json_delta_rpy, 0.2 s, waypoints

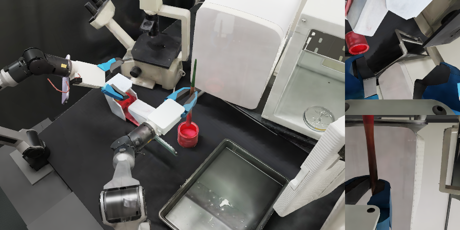R 427 -131 276, 100 1 -9, -1 100 -1, 12. L 346 101 250, 72 -32 -62, 63 67 38, 110. Camera -164 -541 1124, 46 38 -80, 64 -77 0

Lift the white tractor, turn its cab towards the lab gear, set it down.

{"right": {"position": {"x": 7.4, "y": -24.7, "z": 28.6}, "rotation": {"roll": 1.3, "pitch": -1.0, "yaw": -0.1}, "grip": 0.00}, "left": {"position": {"x": 7.3, "y": -4.7, "z": 1.4}, "rotation": {"roll": -8.9, "pitch": 6.7, "yaw": 6.6}}}
